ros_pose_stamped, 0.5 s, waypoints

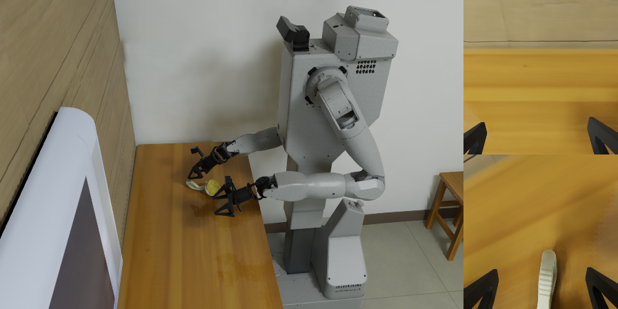R 526 -113 79, 74 -13 -66, -39 -88 -27, 78. L 444 238 179, 93 -1 -37, -1 -100 1, 89. Camera 536 1577 1343, -10 -82 -56, -99 12 0
right_pose: {position: {x: 0.5259, y: -0.1133, z: 0.0791}, orientation: {x: -0.880, y: 0.238, z: -0.410, w: 0.040}}
right_gripper: {position: 0.0781}
left_pose: {position: {x: 0.4436, y: 0.2382, z: 0.1794}, orientation: {x: 0.827, y: -0.002, z: 0.561, w: 0.006}}
left_gripper: {position: 0.0894}

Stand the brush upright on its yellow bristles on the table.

right_pose: {position: {x: 0.5496, y: -0.1232, z: 0.0296}, orientation: {x: -0.878, y: 0.239, z: -0.413, w: 0.041}}
right_gripper: {position: 0.0441}
